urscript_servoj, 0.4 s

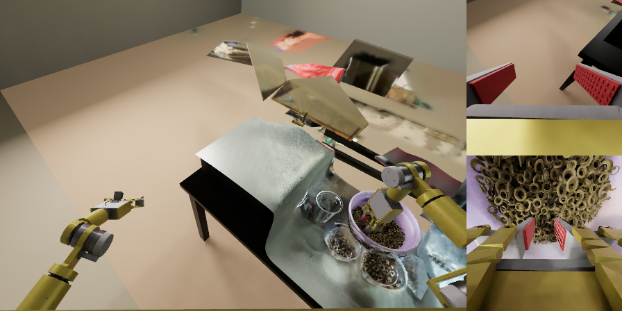R joints -72 71 -109 75 23 -86 -79, 468 -540 74, 1 0 -100, -100 -3 -1, 32. L joints -79 -90 106 -100 20 45 -23, 564 422 127, 73 1 -68, 0 -100 -2, 83. Torso joints 322. Base. Camera 60 0 927, 68 0 -73, 0 -100 0
servoj([-1.2636, 1.2356, -1.9040, 1.3109, 0.4034, -1.5041, -1.3842]) # right
rq_move(158) # right
servoj([-1.3853, -1.5641, 1.8478, -1.7397, 0.3424, 0.7850, -0.3932]) # left
rq_move(0) # left
set_torso([0.322])
set_base([0.000, 0.000, 0.0000])

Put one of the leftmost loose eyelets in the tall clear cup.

servoj([-1.2636, 1.2424, -1.9081, 1.2798, 0.3990, -1.4756, -1.3902]) # right
rq_move(153) # right
set_base([0.000, 0.000, -0.0001])
